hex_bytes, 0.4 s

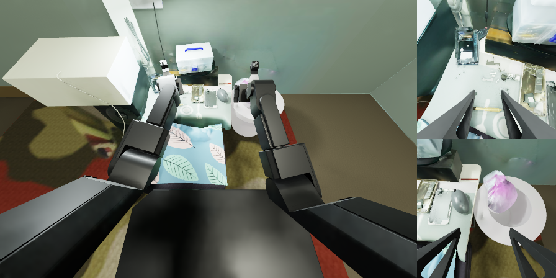R 165 411 458, 0 74 67, 100 -1 0, 87. L -182 439 526, -19 72 67, 96 0 28, 49. Base. Camera 514, -1 87 50, 100 1 0

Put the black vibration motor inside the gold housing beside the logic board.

80080080080080080020B7FA72683185888077D824800800800
